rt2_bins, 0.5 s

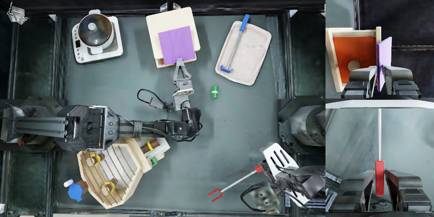R -121 -272 124, -8 13 -99, 86 51 0, 14. L 201 -29 106, 98 20 1, -1 -1 100, 7. Camera -1 5 702, 9 3 -100, 0 -100 -3

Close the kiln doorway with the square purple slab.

0 128 128 128 128 128 128 255 118 138 155 102 143 151 255
